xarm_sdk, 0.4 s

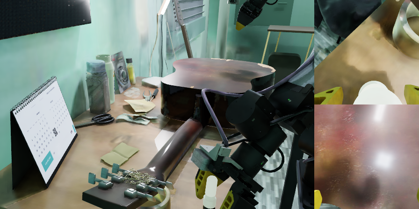R 272 -273 319, 49 0 -87, 1 -100 1, 94. L 207 444 58, 48 49 -73, 72 -70 0, 63. Camera 136 891 433, 36 -86 -36, -92 -38 1
right.set_servo_cartesian([272.2, -273.3, 319.2, 179.5, -29.0, 0.8])
right.set_gripper_position(850)
left.set_servo_cartesian([207.2, 443.5, 57.5, -179.9, -43.5, 45.7])
left.set_gripper_position(570)

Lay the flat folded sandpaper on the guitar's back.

left.set_servo_cartesian([197.9, 430.6, 134.3, -179.7, -43.7, 46.7])
left.set_gripper_position(665)
